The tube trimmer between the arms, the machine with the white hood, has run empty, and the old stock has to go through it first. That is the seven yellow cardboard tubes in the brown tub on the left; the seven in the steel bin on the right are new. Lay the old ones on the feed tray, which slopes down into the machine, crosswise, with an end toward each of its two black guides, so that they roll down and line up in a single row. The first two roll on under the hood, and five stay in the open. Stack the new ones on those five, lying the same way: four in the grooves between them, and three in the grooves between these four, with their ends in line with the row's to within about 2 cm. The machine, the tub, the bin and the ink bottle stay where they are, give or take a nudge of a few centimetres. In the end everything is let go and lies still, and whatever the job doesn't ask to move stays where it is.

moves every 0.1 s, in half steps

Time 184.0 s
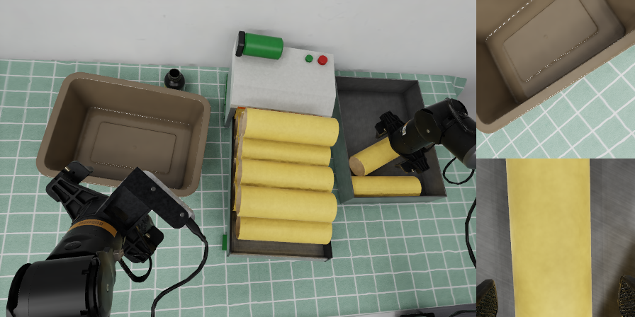C570 R616670316523597512547500412074 L474627276498584554574537444099

R498548508
R500536508
R502528508
R502520506
R502516504
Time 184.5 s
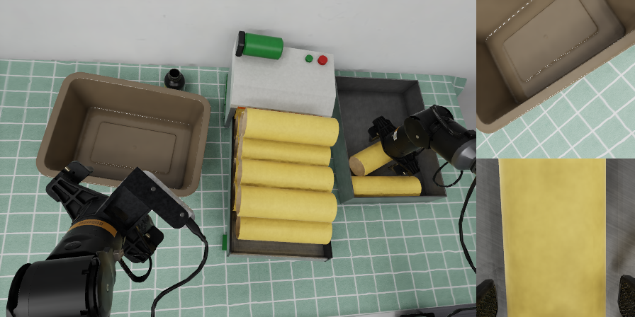C570 R616676317522597512548500412074 L474627276498584554574537444099

R502512504
R500510504
R500508502502500500468
R500506502502500500468
R500504502502500500481
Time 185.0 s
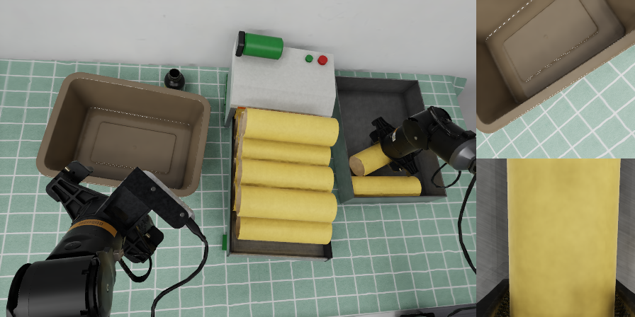C570 R616678317523597513548500412054 L474627276498584554574537444099

R500502502500500502490
R498502502500500502490
R500502502500500500490
R500482502502500500490
R500464500
R496436500502486502490
R494410502502474502490
R488402497500460502490
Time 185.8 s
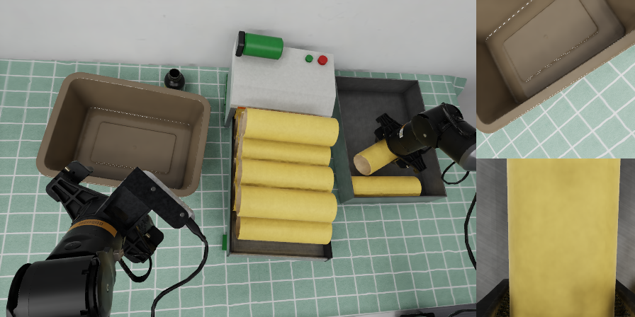C570 R616670318521597516555502417054 L474627276498584554574537444099

R482406493500454502490
R476416491500450504490
R471418490500450504490
R467420488500450502490
R463420486502448502490
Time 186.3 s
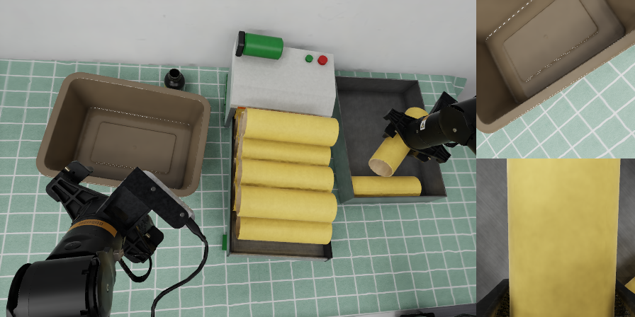C570 R613657316514597521579502439054 L474627276498584554574537444099

R459422486502448500490
R453424485504446502490
R449426483506446500490
R447426481506446500490
R445428481508448500490
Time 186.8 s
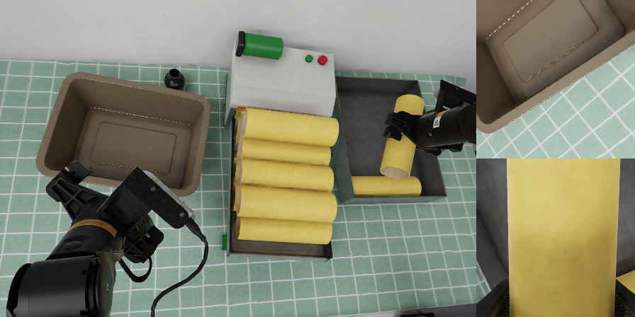C570 R606645314506596526595502470054 L474627276498584554574537444099

R443430481508448500490
R441432481510448501490
R441432481512446501490
R439434478512446501490
R439436478514446501490
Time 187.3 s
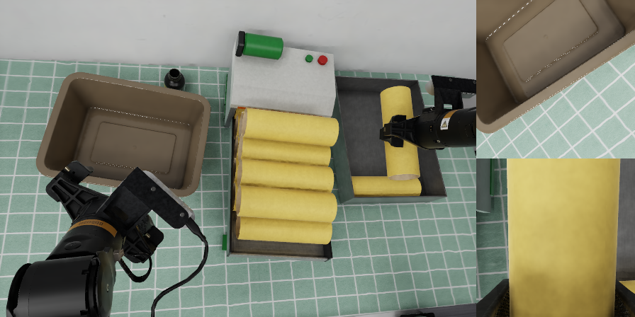C570 R596636311498595532600501504054 L474627276498584554574537444099

R435438476514448499490
R435438476514448499490
R433440476514448499490
R433442474514448499490
R431444474516448499490
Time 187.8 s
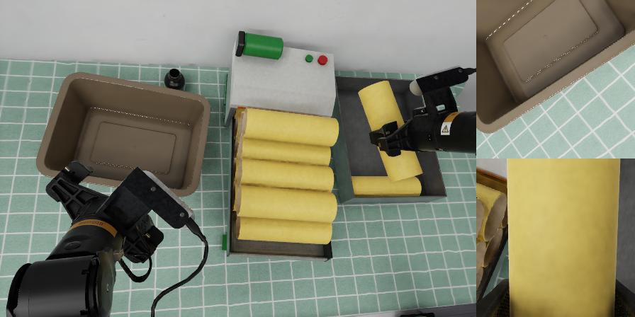C570 R586628308489592537593497537054 L474627276498584554574537444099

R431444472516448499490
R429446474516448499490
R427446474516448497490
R425448474516446497490
R425452472516448497490
